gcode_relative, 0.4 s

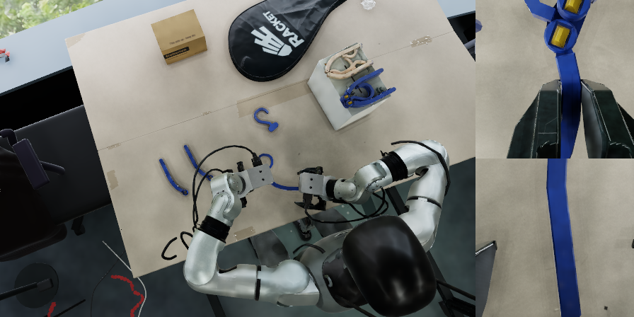R 185 1 48, 30 56 -77, 88 -48 0, 76. L 242 122 61, -3 -41 -91, -100 5 1, 10. Camera 172 190 942, 17 -7 -98, -36 -93 0

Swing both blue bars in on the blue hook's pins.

T1 G91 G1 X0.0 Y0.0 Z0.0 A0.0 B0.0 C0.0 S75.8
T2 G91 G1 X-0.1 Y0.0 Z0.5 A0.0 B0.0 C0.0 S0.0
